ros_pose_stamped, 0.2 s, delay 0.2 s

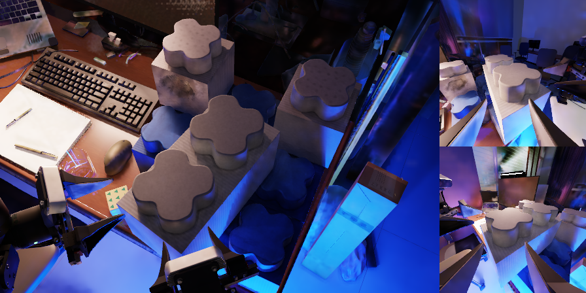R 229 40 389, 95 30 -8, 30 -95 3, 70. L 304 169 390, 38 -92 -8, -93 -38 2, 69. Camera 24 -10 994, 53 0 -85, -2 -100 -1
right_pose: {position: {x: 0.2294, y: 0.0397, z: 0.3888}, orientation: {x: -0.725, y: -0.123, z: -0.672, w: 0.090}}
right_gripper: {position: 0.0701}
left_pose: {position: {x: 0.3045, y: 0.1693, z: 0.3901}, orientation: {x: 0.613, y: -0.403, z: 0.560, w: 0.385}}
left_gripper: {position: 0.0689}

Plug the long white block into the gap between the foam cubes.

right_pose: {position: {x: 0.2276, y: 0.0470, z: 0.3934}, orientation: {x: -0.728, y: -0.082, z: -0.678, w: 0.068}}
right_gripper: {position: 0.0692}
left_pose: {position: {x: 0.3105, y: 0.1684, z: 0.3930}, orientation: {x: 0.595, y: -0.432, z: 0.542, w: 0.409}}
left_gripper: {position: 0.0688}
